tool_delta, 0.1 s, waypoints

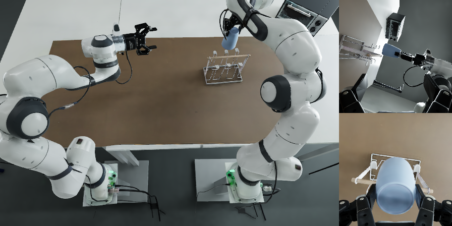R 324 782 818, -1 100 0, 97 1 23, 63. L -73 732 739, 91 19 37, 8 -95 31, 87. Camera 1074, -1 91 41, 100 1 0

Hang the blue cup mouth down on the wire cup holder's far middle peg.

R501502504501500500460 L499500501499499499501
